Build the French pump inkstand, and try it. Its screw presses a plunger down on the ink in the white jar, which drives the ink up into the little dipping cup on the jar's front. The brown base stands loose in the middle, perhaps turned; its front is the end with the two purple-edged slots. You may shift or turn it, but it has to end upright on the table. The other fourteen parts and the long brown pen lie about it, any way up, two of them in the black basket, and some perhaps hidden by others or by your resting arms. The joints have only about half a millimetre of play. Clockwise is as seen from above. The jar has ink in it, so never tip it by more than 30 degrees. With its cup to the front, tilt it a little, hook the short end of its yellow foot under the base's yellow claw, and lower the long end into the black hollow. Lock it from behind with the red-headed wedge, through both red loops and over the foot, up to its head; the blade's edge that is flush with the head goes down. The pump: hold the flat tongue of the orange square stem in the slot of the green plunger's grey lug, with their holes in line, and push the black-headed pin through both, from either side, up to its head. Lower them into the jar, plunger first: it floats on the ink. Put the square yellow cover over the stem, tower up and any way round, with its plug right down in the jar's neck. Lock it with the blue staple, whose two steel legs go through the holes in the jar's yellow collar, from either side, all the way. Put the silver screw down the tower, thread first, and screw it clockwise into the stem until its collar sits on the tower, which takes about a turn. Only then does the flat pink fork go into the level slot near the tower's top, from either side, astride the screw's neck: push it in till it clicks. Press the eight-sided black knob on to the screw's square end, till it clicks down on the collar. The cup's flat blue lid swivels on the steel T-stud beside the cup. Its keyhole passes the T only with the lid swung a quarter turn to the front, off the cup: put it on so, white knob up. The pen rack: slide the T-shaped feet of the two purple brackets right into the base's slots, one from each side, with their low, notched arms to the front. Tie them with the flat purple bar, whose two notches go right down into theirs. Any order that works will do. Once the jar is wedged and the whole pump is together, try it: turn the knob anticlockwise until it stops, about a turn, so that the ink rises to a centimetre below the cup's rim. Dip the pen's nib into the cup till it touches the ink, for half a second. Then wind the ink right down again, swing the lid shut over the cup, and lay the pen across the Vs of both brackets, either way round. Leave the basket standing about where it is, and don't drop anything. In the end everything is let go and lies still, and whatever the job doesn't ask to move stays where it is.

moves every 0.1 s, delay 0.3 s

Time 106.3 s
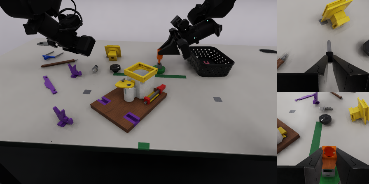C536 R520555389413549498497500600020 L450558389536571560587497450011

L538501499500519500491
L538502498500519501491
L538502498501519501491
L537504498500519500491
L537504499500519500491
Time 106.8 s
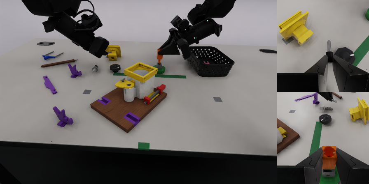C536 R520555389413549498497500600020 L469558388555571543564497423011

L537504499500519501491
L537504498501519501491
L537504498501519500491
L536505498500518500491
L522503499500511500491
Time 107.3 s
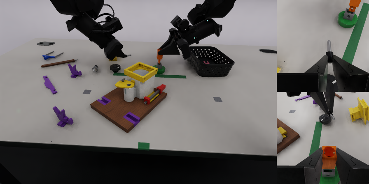C536 R520555389413549498497500600020 L487560387566572523535497406011

L518502499500509500491
L518504500500510501491
L521504499500511501491
L515503499500508500491
L509505500500504500491
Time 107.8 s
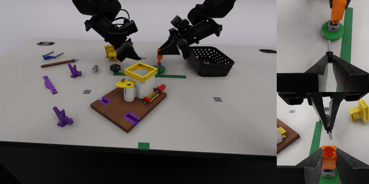C536 R520555389413549498497500600020 L500562387570571506512497401011

L506508500
L505508500
L505507500500501500491
L504505501
L503505501
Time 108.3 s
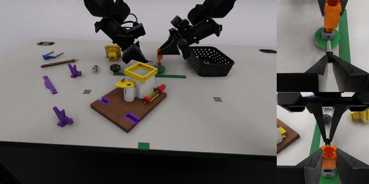C536 R520555389413549498497500600020 L506564386570571499502497400011

L503505500500501500491
L504505500
L502504500
hold
hold
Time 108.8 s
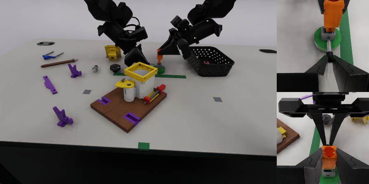C536 R520555389413549498497500600020 L508568386570571498501497400011

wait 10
R501500501501500500490
R502500502
R502501501
R500502501
R500503500
R500505501
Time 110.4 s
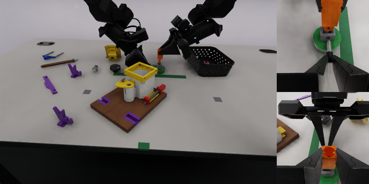C536 R520555389413548498497500600020 L509568386570571498500497400011

R500505501
R500506500
R500504500
R500504500
R500505501
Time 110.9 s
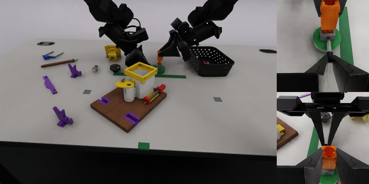C536 R521557389413548498497499600020 L509568386570571498500497400011

R500506500
R500503500
hold
hold
hold
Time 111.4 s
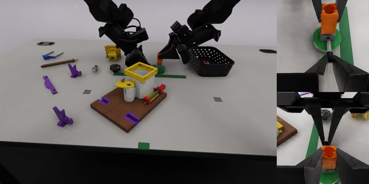C536 R521560389413548498497499600020 L509568386570571498500497400011

L501501501500500501491
L501501501500499502491
L502500501
L502500500
L504499501
L506500501
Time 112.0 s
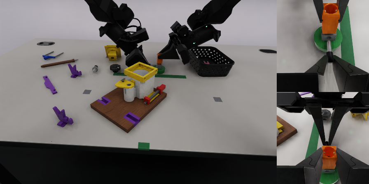C536 R521560389413548498497499600020 L509569386569572498501497400011

L506500501
L506501500
L507500500
L507499500
L505500500
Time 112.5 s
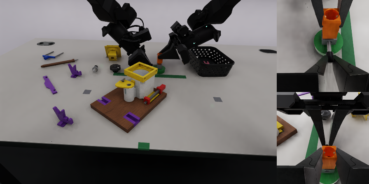C536 R521560389413548498498499600020 L511569386569573499501497400011

L504500501
L505499500
L504499501
L505500501
L506499501
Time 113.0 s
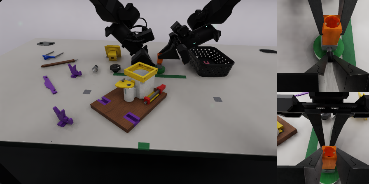C536 R521560389413548498498499600020 L514569387569573499501497400011

L505499500
hold
hold
hold
hold
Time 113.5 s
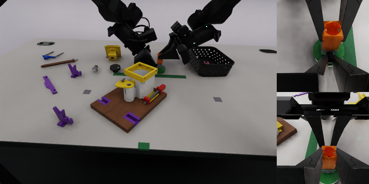C536 R521560389413549498498499600020 L516569387569573499501497400011

hold
L500500500500500500514
L500500500500500500507
L500500500500500500505
hold
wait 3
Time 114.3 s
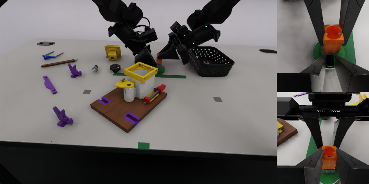C536 R520560389413548498497499600020 L516568387569573499501498400018

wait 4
L490490500
L481481499
L478472501501492500535
L481469501502486499535
L489478501501488498524
L487481502501487498506
L484480502501483498500
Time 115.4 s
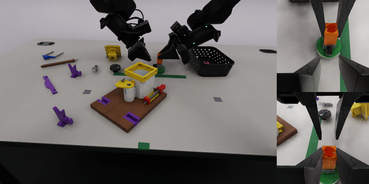C536 R520560389413548498497499600020 L510560387569573503507498400037

L481480503501480498500
L481484504501480498500
L481490504502480498500
L481492504502480497500
L481495505502480497500
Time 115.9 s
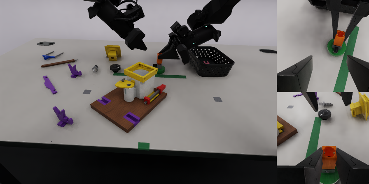C536 R520560389413548498497499600020 L503550388567570525535500406052

L481497504502480497500
R500486499 L480500504502480498500
R500472498 L481500503501480498500
R497465493501503500490 L483501502501482498500
R494465488501506500490 L485500503501484498500
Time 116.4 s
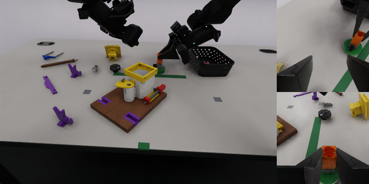C536 R520559389413549498497499600020 L494547390556567549564502423052

R493471486500507500490 L487501503501487498500
R493472484500508500490 L486502503501486498500
R492473480500509500490 L485504502501484498500
R493479484500507500490 L487504501501487499500
R492481483500508500490 L486506502501486498500
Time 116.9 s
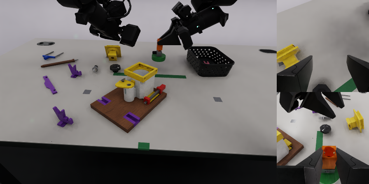C536 R518543385413549505505499600020 L487547392542564564583502444052

R492481480500510500490 L483509503502483498500
R489483474499513500490 L480514503502480497500
R488484473499513501490 L481518503501480498500
R487490472500514501490 L482523505501480498500
R486494471500515501490 L483526506502480498500
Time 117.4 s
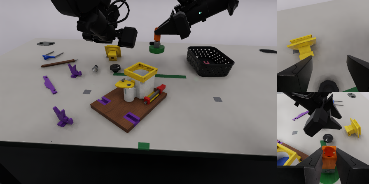C536 R514532375415549519521498598020 L481550394524561576595501469052

R487498471500515500490 L488526513502487498500
R487501471499515500490 L492523519501494499500
R492501482499509500490 L496513514
R493502486500508501490 L499505505
R493501485500508501490
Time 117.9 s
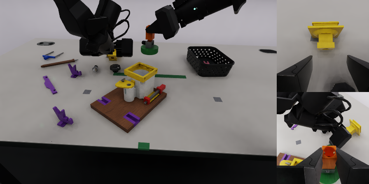C536 R507528361422549539544498590020 L473561398503558581600499498052

R492503482500508500490
R495501489500506500490
R497504493500504500490
R498506495
R499508496500502500490
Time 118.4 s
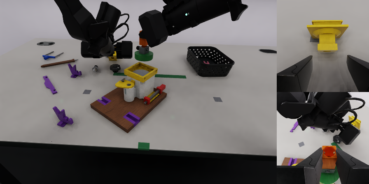C536 R503529352428549550556498583020 L473564400503558581600498498052

R498506498
R499505498500503500490
R498505497
R499506497
R499505498500501500490
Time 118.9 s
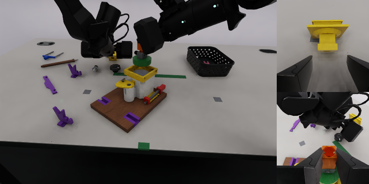C536 R502532350430549552559498581020 L473564400503558581600499498052

R499503499
hold
hold
hold
hold
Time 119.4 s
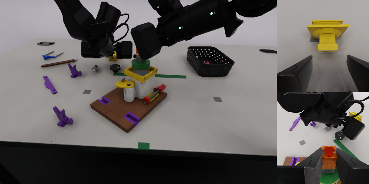C536 R501534348431549554561498580020 L473564400503558581600499498052

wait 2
R500501500
R500503500
R500506500
R500507500
R500507500
R500506500
R500506500
R500506499
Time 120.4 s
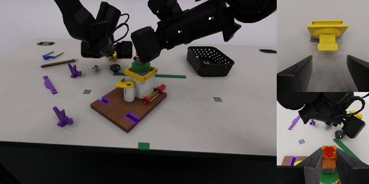C536 R501536349431549554561498579020 L473564400503558581600499498052

R500506499
R500507499
R500507500
R500506500
R500510500
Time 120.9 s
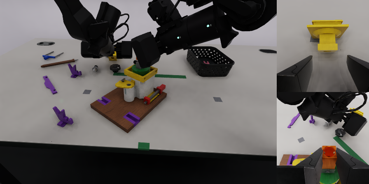C536 R501539349431549554561498579020 L473564400503558581600499498052

R500512499
R501509499
R500507500
R500507500
R500508499
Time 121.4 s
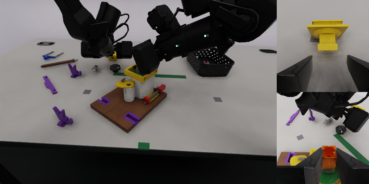C536 R502543349431549554561498579020 L473564400503558581600499498052

R500506500
R500507499
R500507500
R499506499
R500503500
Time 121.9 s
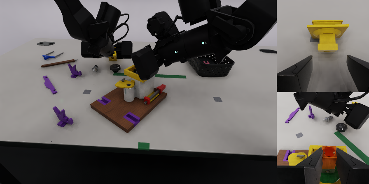C536 R501546349431549554561498579020 L473564400503558581600499498052

hold
hold
hold
hold
R499502500499501499490
